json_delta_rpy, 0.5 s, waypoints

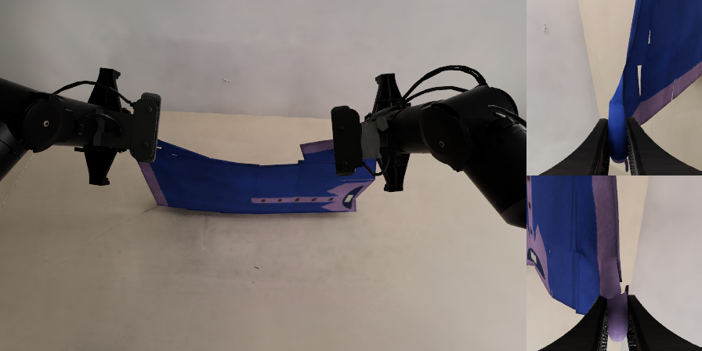R 381 -160 311, 62 11 -78, 76 15 63, 11. L 364 231 312, 63 -5 -78, -77 8 -63, 12. Camera 9 -12 708, 58 4 -81, 7 -100 0

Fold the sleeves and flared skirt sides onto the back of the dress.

{"right": {"position": {"x": -103.2, "y": -0.8, "z": -105.7}, "rotation": {"roll": -1.7, "pitch": 9.1, "yaw": -1.3}, "grip": 0.00}, "left": {"position": {"x": -103.9, "y": -8.0, "z": -109.3}, "rotation": {"roll": 1.9, "pitch": 19.6, "yaw": 1.6}, "grip": 0.00}}
